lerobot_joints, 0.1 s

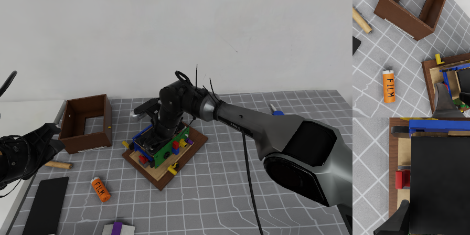R joints 46 133 -117 8 62 -5, 351 103 95, 7 27 -96, 75 -65 -13, 91. L joints -1 48 -45 -1 53 -44, 224 298 263, 64 -5 -77, 49 -74 46, 23. Camera 11 38 597, 66 2 -75, 0 -100 -3
{"right_j1.pos": 46.1, "right_j2.pos": 133.4, "right_j3.pos": -117.2, "right_j4.pos": 8.0, "right_j5.pos": 62.1, "right_j6.pos": -5.2, "right_grip.pos": 92, "left_j1.pos": -0.6, "left_j2.pos": 48.4, "left_j3.pos": -44.9, "left_j4.pos": -1.4, "left_j5.pos": 53.3, "left_j6.pos": -43.7, "left_grip.pos": 23}

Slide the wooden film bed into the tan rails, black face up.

{"right_j1.pos": 44.6, "right_j2.pos": 133.7, "right_j3.pos": -117.3, "right_j4.pos": 8.2, "right_j5.pos": 61.9, "right_j6.pos": -6.5, "right_grip.pos": 91, "left_j1.pos": -0.6, "left_j2.pos": 48.4, "left_j3.pos": -44.9, "left_j4.pos": -1.4, "left_j5.pos": 53.3, "left_j6.pos": -43.7, "left_grip.pos": 22}
